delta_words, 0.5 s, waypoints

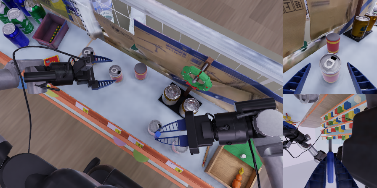R 53 624 59, -94 34 -7, 7 0 -100, 15. L -125 773 334, 92 34 20, 21 1 -98, 84. Camera 843, 0 96 29, 100 0 0

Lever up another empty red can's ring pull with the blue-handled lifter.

R right 0 tipaway 0 close 15 L right 15 down 23 tipnear 1 open 1
